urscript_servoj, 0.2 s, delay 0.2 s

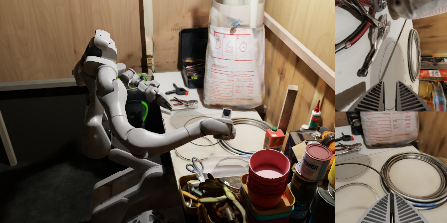R joints -44 -70 -19 -98 37 -30 67, 408 -217 200, 29 72 -63, 93 -37 0, 4. L joints 115 15 -41 -117 -109 64 7, 203 260 50, 73 -55 -41, 28 -31 91, 21. Base. Camera -45 -1510 1237, 11 82 -56, 99 -13 0
servoj([-0.7714, -1.2194, -0.3334, -1.7032, 0.6445, -0.5193, 1.1755]) # right
rq_move(247) # right
servoj([2.0102, 0.2574, -0.7097, -2.0343, -1.9048, 1.1195, 0.1148]) # left
rq_move(210) # left
set_base([0.000, 0.000, 0.0000])

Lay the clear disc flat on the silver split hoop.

rq_move(255) # right
servoj([2.0431, 0.3035, -0.6944, -1.9943, -1.9554, 1.0782, 0.1112]) # left
rq_move(207) # left
set_base([0.000, 0.000, 0.0001])
